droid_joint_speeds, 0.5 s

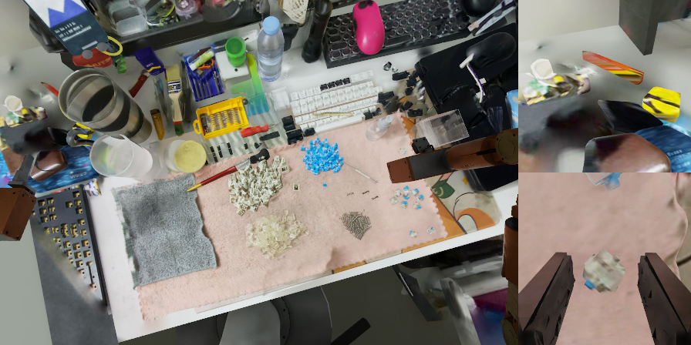R joints 116 -84 -84 -92 16 112 -2, 431 -362 16, 6 1 -100, 24 -97 0, 26. L joints 107 106 -89 -115 20 29 -15, 421 465 129, 93 0 -36, -1 -100 -3, 84. Camera 322 -42 694, 14 2 -99, 1 -100 -2

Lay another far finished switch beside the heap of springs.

[0.00, 0.00, 0.00, 0.01, 0.00, -0.02, 0.00, 0.72, 0.00, 0.00, 0.00, 0.00, 0.00, 0.00, 0.00, 0.00]
